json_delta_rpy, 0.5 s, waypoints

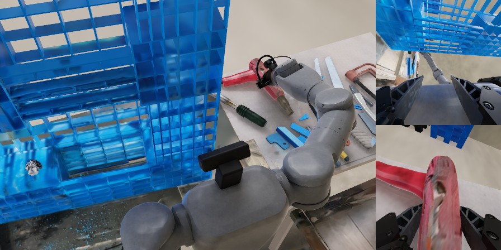R 604 -474 31, 64 -7 -77, 13 -97 20, 50. L 64 127 271, 57 -81 13, -1 15 99, 57. Camera -310 234 1276, 53 -21 -82, -37 -93 0

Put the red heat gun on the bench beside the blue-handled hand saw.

{"right": {"position": {"x": 0.9, "y": -0.1, "z": -0.4}, "rotation": {"roll": 0.0, "pitch": 0.6, "yaw": 0.2}, "grip": 0.19}, "left": {"position": {"x": 0.2, "y": 0.0, "z": -0.2}, "rotation": {"roll": 0.1, "pitch": -0.1, "yaw": -0.1}, "grip": 0.67}}
